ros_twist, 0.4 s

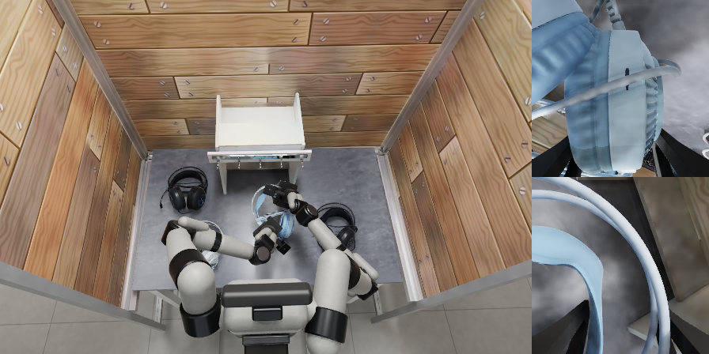R 502 -61 165, 55 45 -71, 84 -32 45, 50. L 362 -14 124, 54 6 -84, -61 72 -34, 52. Camera -105 16 1394, 48 -2 -88, -2 -100 2

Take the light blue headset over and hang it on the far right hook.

right_twist: {linear: {x: -0.001, y: 0.000, z: -0.002}, angular: {x: 0.00, y: 0.00, z: 0.00}}
right_gripper: {position: 0.008}
left_twist: {linear: {x: 0.001, y: 0.002, z: 0.000}, angular: {x: 0.00, y: 0.00, z: -0.01}}
left_gripper: {position: 0.070}
